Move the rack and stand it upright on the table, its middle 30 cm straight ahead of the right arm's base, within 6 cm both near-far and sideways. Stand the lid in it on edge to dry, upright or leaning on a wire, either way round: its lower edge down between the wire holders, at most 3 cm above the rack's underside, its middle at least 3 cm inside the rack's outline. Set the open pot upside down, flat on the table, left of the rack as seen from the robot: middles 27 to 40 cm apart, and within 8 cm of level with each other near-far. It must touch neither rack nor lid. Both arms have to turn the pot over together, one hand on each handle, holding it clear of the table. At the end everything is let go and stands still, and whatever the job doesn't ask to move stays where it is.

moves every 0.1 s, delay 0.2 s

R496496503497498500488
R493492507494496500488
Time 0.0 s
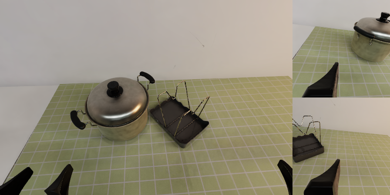C549 R588585274503532595599488501100 L439587273504535594599487501100

R486486515490492500481
R480478523488490501487
R476476530488489500481
R474478534488490500487
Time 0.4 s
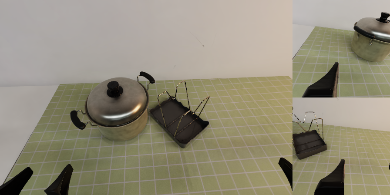C549 R584583277497544590599489509077 L439587273504535594599487501100

R478483530491492500493
R478486530491494499487
R476487532491495498487
R475488535491495498493
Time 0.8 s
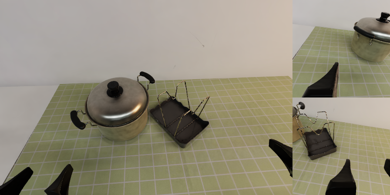C549 R577578286488554583598492520061 L439587273504535594599487501100

R474490535491496497487
R474493535491496497488
R473495534491496497493
R472497535491497497500
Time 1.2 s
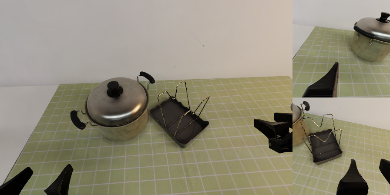C549 R568573298484564575596493527041 L439587273504535594599487501100

R471498534492497496500
R471499534492498496500
R472500534493498496500
R472502534494499496500
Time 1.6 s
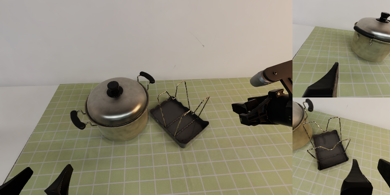C549 R560573308484571569595492530040 L439587273504535594599487501100

R472504533494499495500
R472507533495500495500
R473509533495500495500
R473511532495500495500
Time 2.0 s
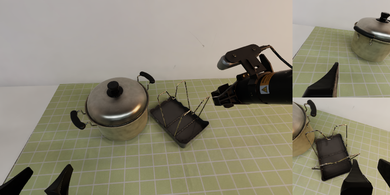C549 R550574319485576563594491533040 L439587273504535594599487501100

R476515530496501495500
R480517526497501496500
R484517522497501496500
R488514518498500497500
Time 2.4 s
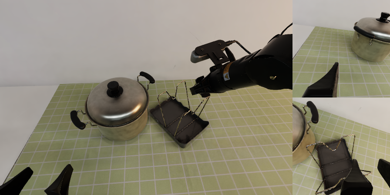C549 R540579330489580559594489533040 L439587273504535594599487501100

R491510513
R495509510
R497508509
R498508509
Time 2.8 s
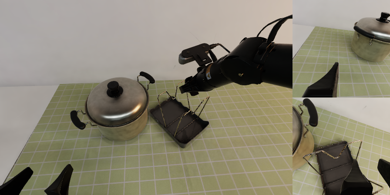C549 R537583334491582556594487533040 L439587273504535594599487501100

R498507510
R498506510
R498505510
R499505511
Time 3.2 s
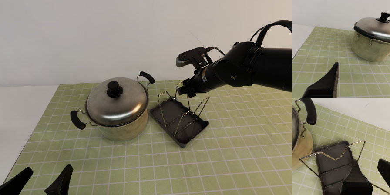C549 R536586335491583556593487534040 L439587273504535594599487501100

R500503509
R500501508
R500499506
R500498505
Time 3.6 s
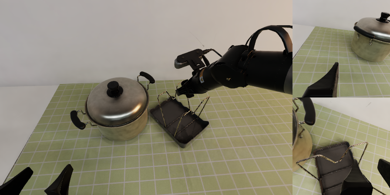C549 R536588336491583556593487534040 L439587273504535594599487501100

R500498505
R500498505
R501499504
R501499503
hold
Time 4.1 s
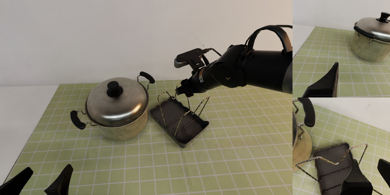C549 R536588337491582557593487534040 L439587273504535594599487501100

hold
hold
hold
R500507503500501500488
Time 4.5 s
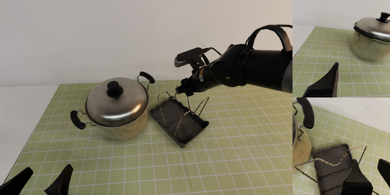C549 R536588338491582557593487533040 L439587273504535594599487501100

R499513506500501500488
R498519510500501500493
R498522512
R498519512
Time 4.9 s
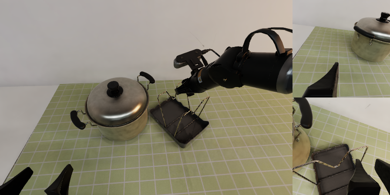C549 R536591340492582557594486533028 L439587273504535594599487501100

R499516512
R499510509
R499507507
R499503504500500500472
